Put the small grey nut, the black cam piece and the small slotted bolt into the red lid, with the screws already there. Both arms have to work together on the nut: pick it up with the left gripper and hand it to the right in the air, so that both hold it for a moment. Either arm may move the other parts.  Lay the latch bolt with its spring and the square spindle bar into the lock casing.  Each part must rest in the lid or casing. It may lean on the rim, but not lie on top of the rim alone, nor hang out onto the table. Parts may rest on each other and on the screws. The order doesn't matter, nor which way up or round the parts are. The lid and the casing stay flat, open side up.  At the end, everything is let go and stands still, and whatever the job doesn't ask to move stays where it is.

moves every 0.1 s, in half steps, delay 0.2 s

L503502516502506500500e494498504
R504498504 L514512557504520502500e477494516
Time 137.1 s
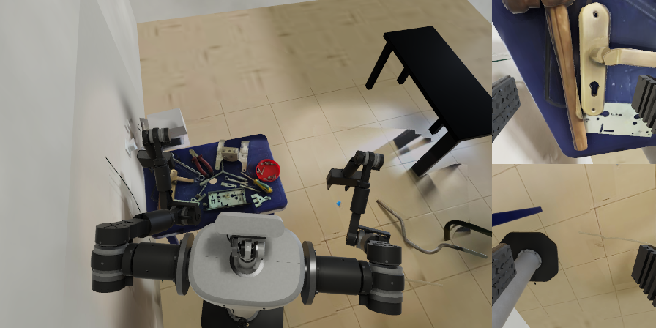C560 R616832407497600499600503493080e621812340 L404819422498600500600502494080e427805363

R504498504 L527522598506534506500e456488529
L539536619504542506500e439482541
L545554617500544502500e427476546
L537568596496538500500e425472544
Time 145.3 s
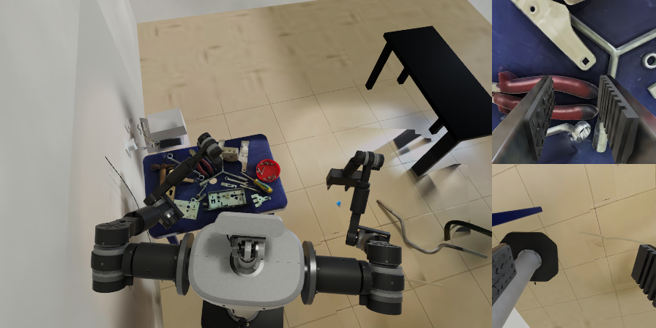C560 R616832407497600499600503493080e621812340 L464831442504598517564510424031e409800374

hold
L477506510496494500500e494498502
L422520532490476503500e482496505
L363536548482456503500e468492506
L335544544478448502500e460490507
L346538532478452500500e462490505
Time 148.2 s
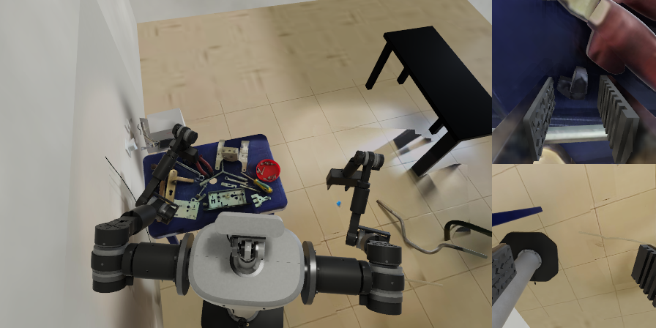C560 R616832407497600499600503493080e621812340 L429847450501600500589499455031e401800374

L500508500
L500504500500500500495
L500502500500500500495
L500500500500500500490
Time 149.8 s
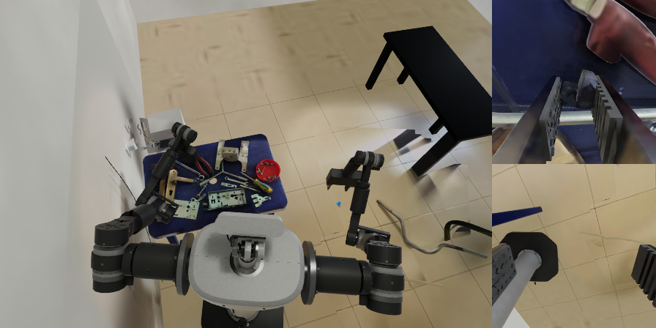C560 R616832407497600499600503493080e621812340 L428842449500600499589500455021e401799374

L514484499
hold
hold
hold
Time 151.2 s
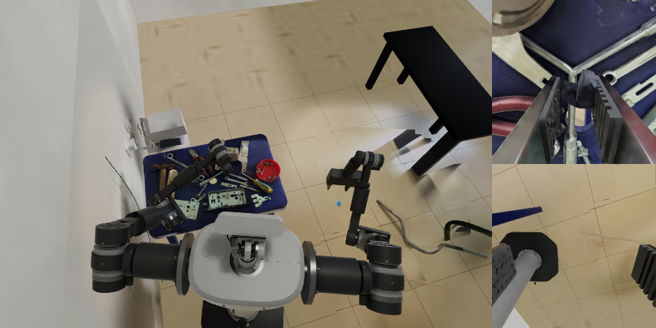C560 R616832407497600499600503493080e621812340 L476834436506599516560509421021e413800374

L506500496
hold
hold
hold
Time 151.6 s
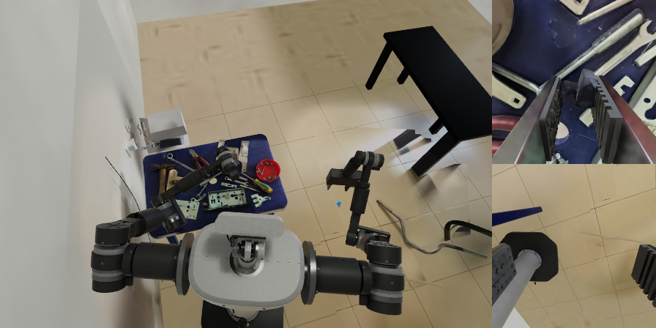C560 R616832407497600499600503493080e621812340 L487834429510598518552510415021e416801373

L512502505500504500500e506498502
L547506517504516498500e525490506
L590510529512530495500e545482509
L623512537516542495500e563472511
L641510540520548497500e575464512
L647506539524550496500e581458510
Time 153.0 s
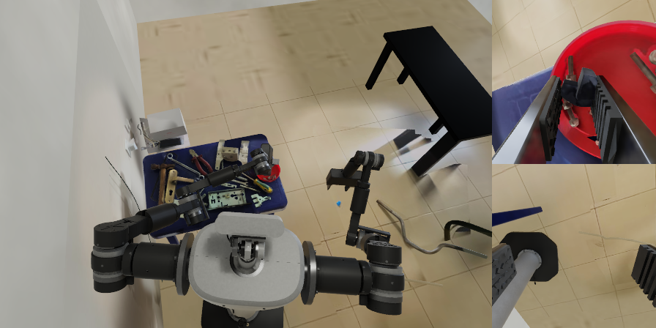C560 R616832407497600499600503493080e621812340 L538838444531589532490537408021e443787376

hold
L500510498
L500520494
L500520496
L500522498
L500518500
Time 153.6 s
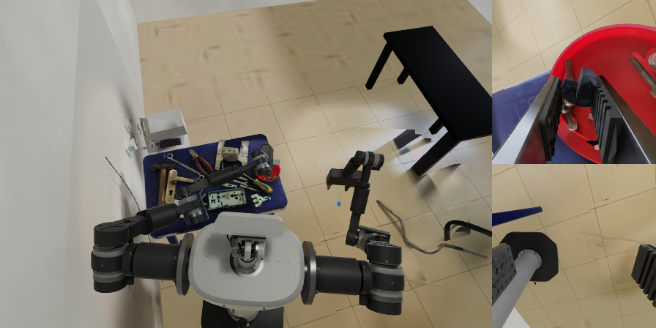C560 R616832407497600499600503493080e621812340 L539839443532589533490537408021e443787376

L500516498
L500510498
L498508500
L500504500500500500514
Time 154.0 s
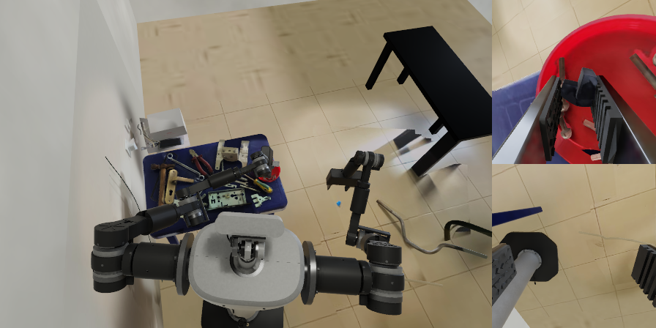C560 R616832407497600499600503493080e621812340 L539842443532589533490537408021e443788375

L500502500500500502511
hold
hold
hold
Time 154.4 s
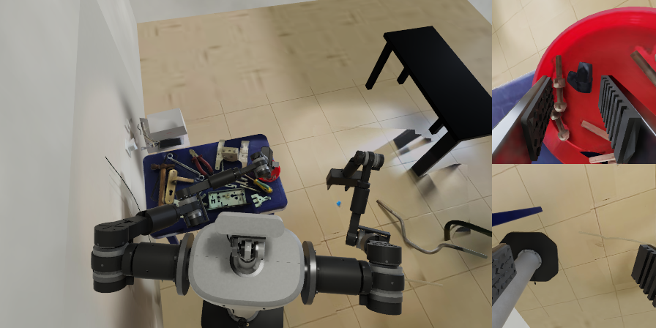C560 R616832407497600499600503493080e621812340 L539844443531589533490537408032e443788375

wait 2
L500492500
L500480500
L500470500
L500464500
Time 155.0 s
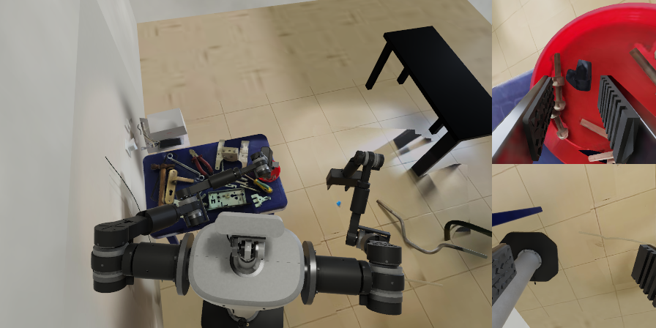C560 R616832407497600499600503493080e621812340 L538843443530590532490537408031e443788375

L500468502
L502472502
L502484502
L500494500
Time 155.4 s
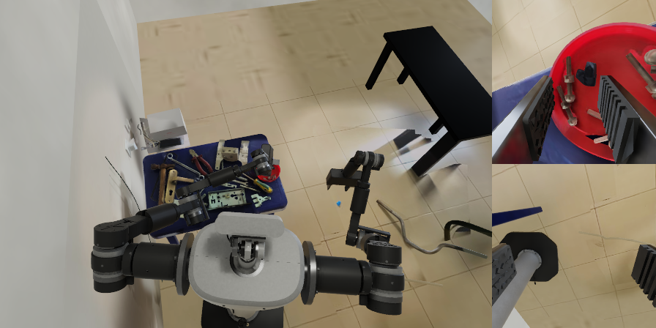C560 R616832407497600499600503493080e621812340 L538837443530590533490537408031e443787376

hold
hold
hold
hold
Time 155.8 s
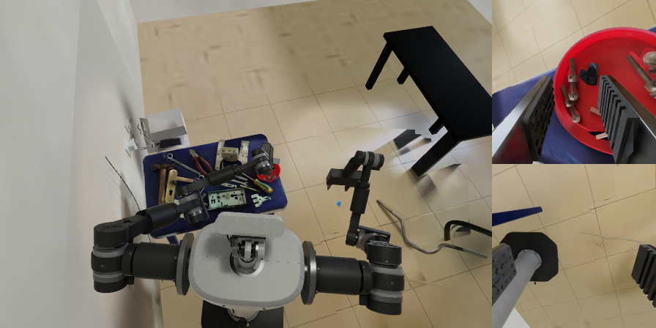C560 R616832407497600499600503493080e621812340 L539835443531589533490537408031e443786376

L488504497498500500500e492504501
L451514488490498507500e476516500
L406524473483496515500e456526499
L368528458477496520500e436538499
L342526448474498522500e421544496
L329520439474500524500e415544492
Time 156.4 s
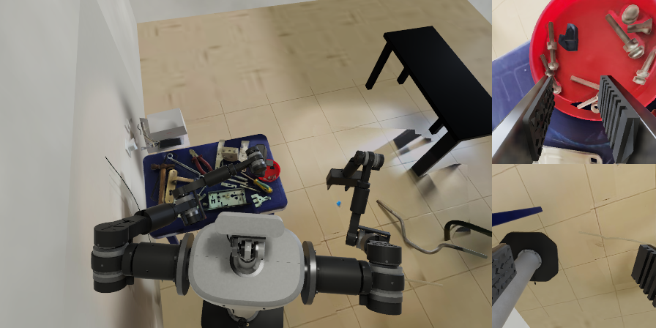C560 R616832407497600499600503493080e621812340 L526837438523594525489528405031e437790376

L329512437476500524500e415540488
L345504439478502522500e423534488
L376498451483502517500e439524489
L424496472491502511500e461514493
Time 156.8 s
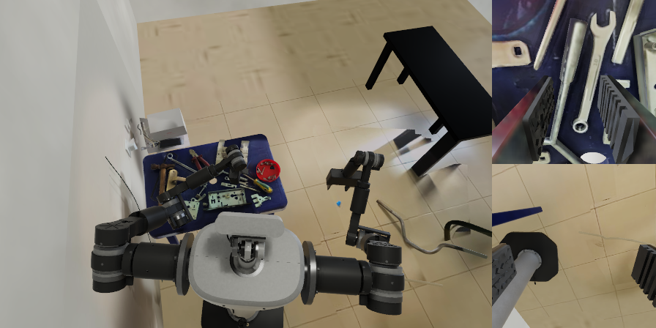C560 R616832407497600499600503493080e621812340 L492840425506600506485507401031e422798375

L471500490e484506497
L494502498
hold
hold
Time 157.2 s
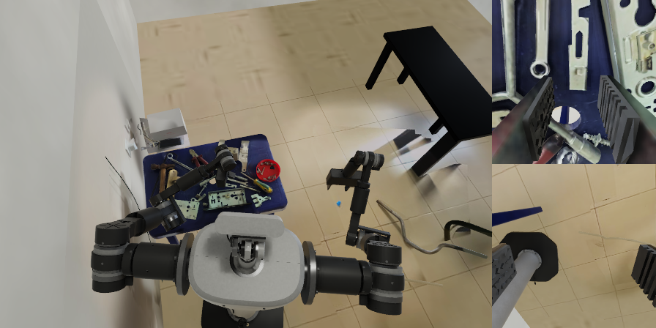C560 R616832407497600499600503493080e621812340 L478840420499600500484500401031e414800374

hold
L500510498
L498520498
L498524498
L498524498
L498524498
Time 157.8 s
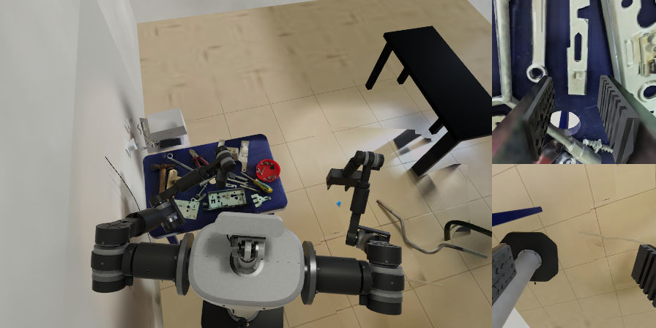C560 R616832407497600499600503493080e621812340 L478842419500600500484500401031e414801373

L498524498
L498522498
L500518498
L500512500
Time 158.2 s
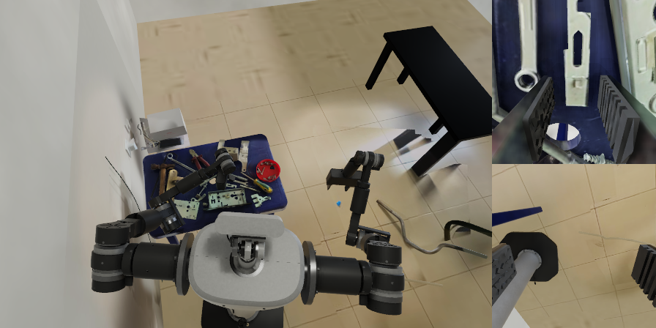C560 R616832407497600499600503493080e621812340 L478847419500600500484500401031e413803372

L500510500
L500506500500500500495
L500502500500500500495
L500500500500500500490
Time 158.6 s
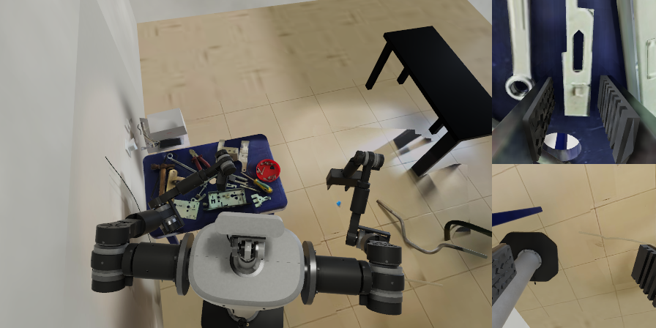C560 R616832407497600499600503493080e621812340 L478849419500600500484500401030e413803371

L500500500500500500490
L500500500500500500490
L500500500500500500491
L500500500500500500492
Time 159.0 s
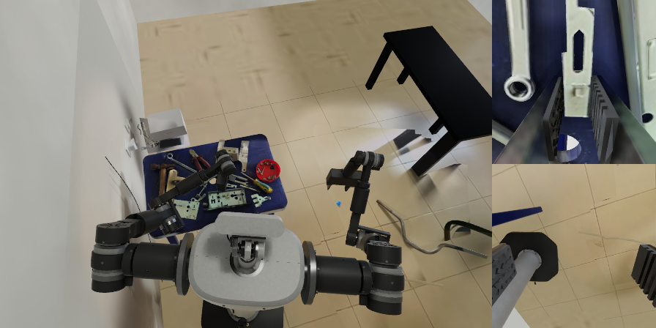C560 R616832407497600499600503493080e621812340 L478849419500600500484500401018e413803371

L500500500500500500495
L500500500500500500505
L500492500
L500484500
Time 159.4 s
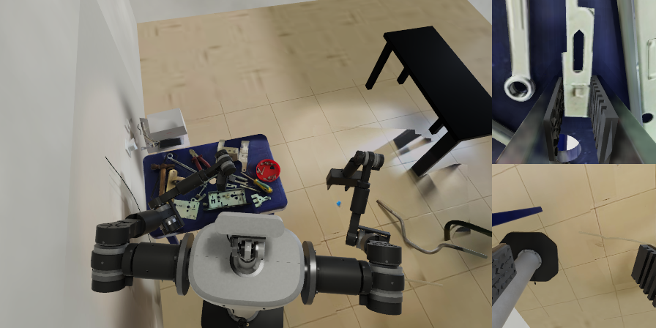C560 R616832407497600499600503493080e621812340 L478849419500600500484500401018e413803371

L500466500
L500452500
L521438510
L541432517
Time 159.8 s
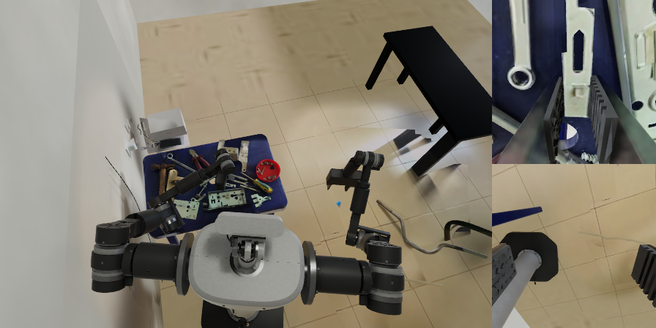C560 R616832407497600499600503493080e621812340 L477845419499600499484499401018e413802372

L531454514
L512482505
hold
hold
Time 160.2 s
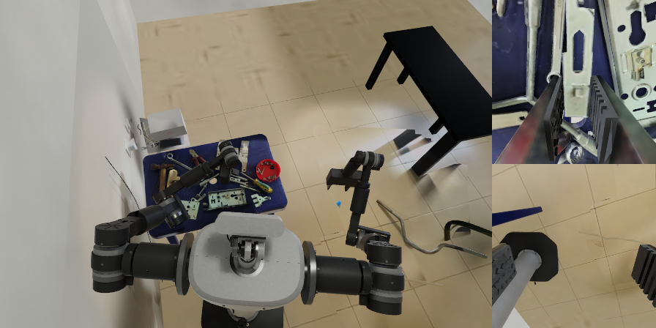C560 R616832407497600499600503493080e621812340 L483835421500600500483500401018e419797376

hold
L515504507502504498500e506498502
L552508522506514494500e525488506
L595514539511526489500e547476511
L630512552517536487500e565464513
L647510557523542486500e575456512
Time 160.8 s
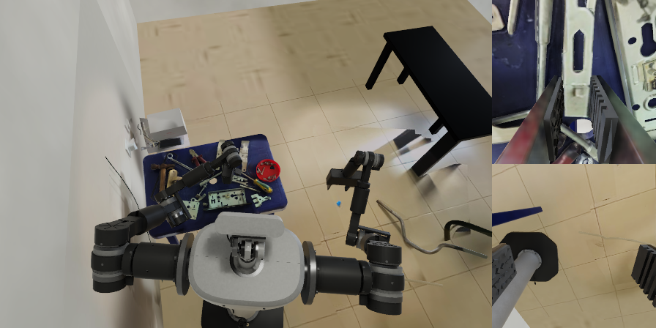C560 R616832407497600499600503493080e621812340 L486836423502600501479502402018e420796376

L647504557525544488500e577454508
L630498550525540490500e571454507
L603494538522532494500e556462504
L562494521514520497500e536474501
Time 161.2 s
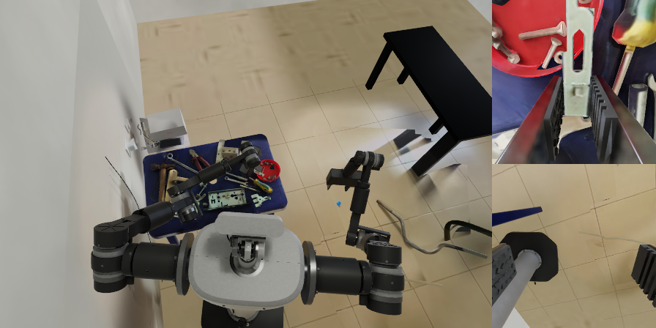C560 R616832407497600499600503493080e621812340 L518839437516597516450522417018e435788379

L527494506506508500500e514490501
L506498502
hold
hold
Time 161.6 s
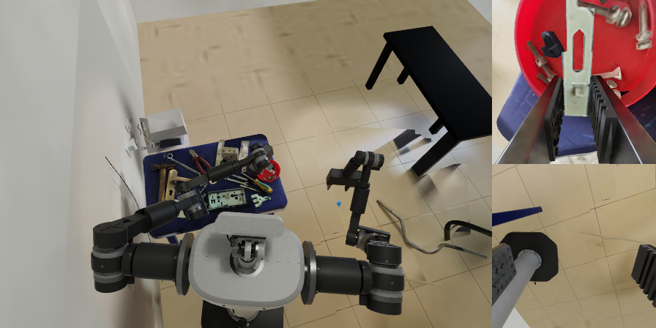C560 R616832407497600499600503493080e621812340 L530838440521595522440530426018e442783379

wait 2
L498504502
L494510502
L494512502
L496512502
